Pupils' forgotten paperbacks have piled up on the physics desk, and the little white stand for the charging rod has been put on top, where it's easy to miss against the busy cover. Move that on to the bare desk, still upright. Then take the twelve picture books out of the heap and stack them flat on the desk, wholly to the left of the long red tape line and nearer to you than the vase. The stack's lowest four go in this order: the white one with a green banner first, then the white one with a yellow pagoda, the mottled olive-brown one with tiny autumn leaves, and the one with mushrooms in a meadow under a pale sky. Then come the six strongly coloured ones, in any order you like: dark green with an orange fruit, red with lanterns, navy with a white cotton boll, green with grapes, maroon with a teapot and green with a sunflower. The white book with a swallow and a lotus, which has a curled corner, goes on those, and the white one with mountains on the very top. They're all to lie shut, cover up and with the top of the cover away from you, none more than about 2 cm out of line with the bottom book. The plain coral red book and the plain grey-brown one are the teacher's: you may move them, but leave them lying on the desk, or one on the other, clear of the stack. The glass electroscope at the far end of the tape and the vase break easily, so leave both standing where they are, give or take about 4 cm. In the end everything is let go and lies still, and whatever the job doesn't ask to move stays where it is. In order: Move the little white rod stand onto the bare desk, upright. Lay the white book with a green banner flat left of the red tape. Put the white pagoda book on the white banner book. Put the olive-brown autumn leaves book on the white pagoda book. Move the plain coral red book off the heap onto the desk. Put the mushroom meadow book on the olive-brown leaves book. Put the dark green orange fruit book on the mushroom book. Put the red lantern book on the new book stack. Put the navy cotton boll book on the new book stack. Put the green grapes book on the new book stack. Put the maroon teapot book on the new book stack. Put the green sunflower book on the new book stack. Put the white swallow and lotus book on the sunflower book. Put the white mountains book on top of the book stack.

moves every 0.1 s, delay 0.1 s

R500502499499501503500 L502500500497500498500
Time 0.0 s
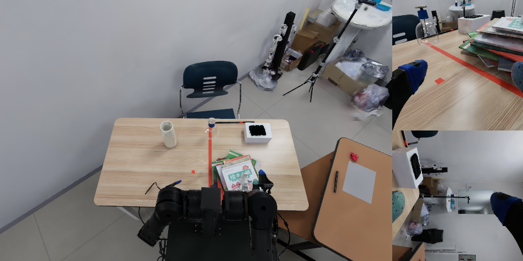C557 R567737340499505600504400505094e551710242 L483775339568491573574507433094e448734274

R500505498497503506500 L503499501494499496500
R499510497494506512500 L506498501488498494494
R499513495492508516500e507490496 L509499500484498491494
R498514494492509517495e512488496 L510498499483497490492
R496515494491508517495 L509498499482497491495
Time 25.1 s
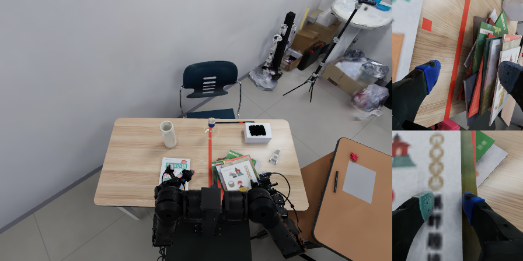C557 R572782349475563573596507526031e583722263 L488779353561556556559420516065e463738270

R485505490497499501500 L529496485500495493495
R482505489497498501500 L538495481500495490500e512489479
R487505490 L525499486499497493500e500491486
R487505490 L525499485498498494495
R486505491 L525498486499496495495
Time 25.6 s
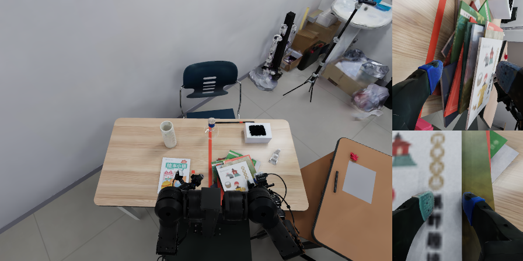C557 R568782348475564573596507527031e581722262 L499777348562549561549415519059e467735264

R484505490 L532496483499496492495e505490486
R487505490 L525497487499496493500e497492490
R490505491 L520501489499498496500
R492504492 L516505493499499498500
R493504493 L516505494499499497500e495500501
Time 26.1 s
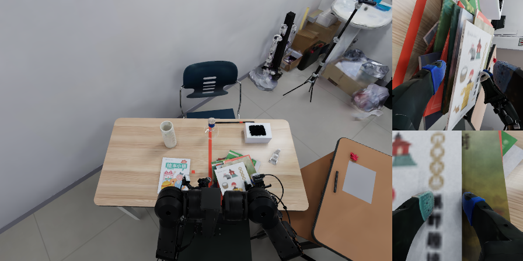C557 R565782347475564573596508527031e580723261 L511776343562544565540411522054e469732260

R493504492 L513503496500498497500e491501502
R494504492 L510504495
R494504493 L508504497
R495504493 L506502498
R496502494 L505503500500500499500e494503504
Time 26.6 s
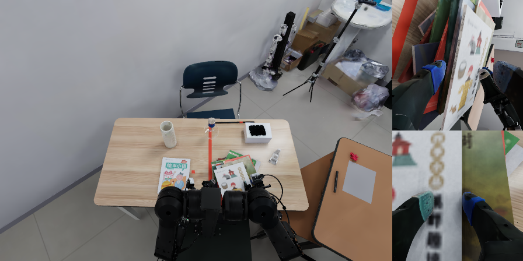C557 R564782347475564573596508527031e580722261 L515778341562543565538410523054e467733261

R497501494 L506504501e493504506
R497501494 L505505500
R499500495 L502503500
R499499496
R499500497
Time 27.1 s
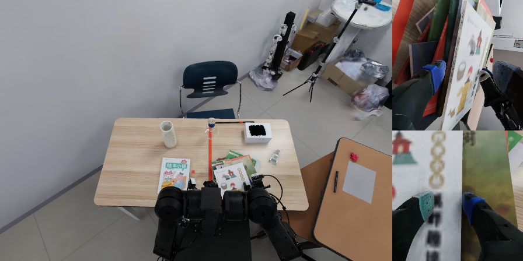C557 R563782345474565571596508528031e580722260 L517779341563542566536410523054e466733262

R499500498
R499500498
R499500498
R499500498
R499500498
R499500498
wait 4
L503504500
L505508500
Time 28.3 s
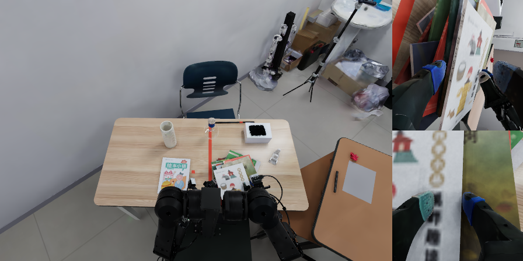C557 R563782345473565571596509528031e580722260 L517779341563542565537410523054e467734263

L510512502500499500500
L514513504501498500500
R500501500 L518508508e504509514
R500502500 L519503511e501510516
R500503500 L518498512
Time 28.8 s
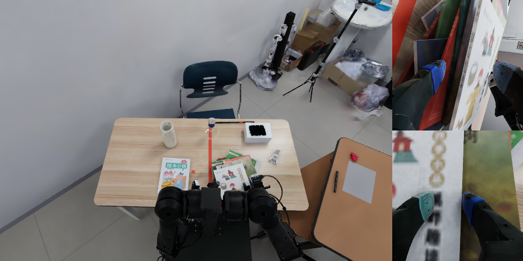C557 R563782345473565571596509528031e580722260 L524785343562542566537410523054e469737266

R500502501 L515499512
R501501500 L512496509501499499493
R501500500 L508495506501499498493e497504508
R511489500 L505492502501499497482e492502505
R521479501 L505489499502501496486
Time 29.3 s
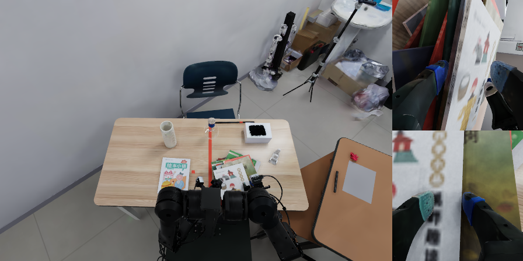C557 R564782344472566570595510528031e581720260 L527784346561541567536410522042e469739270

R538475504501501497500 L502488499502501496477
R546476504500502497500 L500488498502500496484
R551484512497505494500 L499487498502500497480
R551492518495507491500 L499487498502500497487
R538496518496506492500 L494479503501500497486
